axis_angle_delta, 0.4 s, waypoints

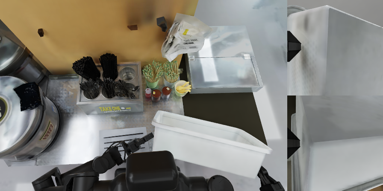R 73 -528 294, 95 20 -26, 29 -19 94, 0. L 248 -16 289, 41 -88 25, 35 -10 -93, 0. Camera 62 10 1297, 38 0 -93, -4 -100 -2

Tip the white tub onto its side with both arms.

right position: 2.9 0.3 0.4; rotation: -0.28 -0.93 0.22 4.2
left position: 1.9 -1.2 1.0; rotation: 0.02 0.83 -0.55 1.8
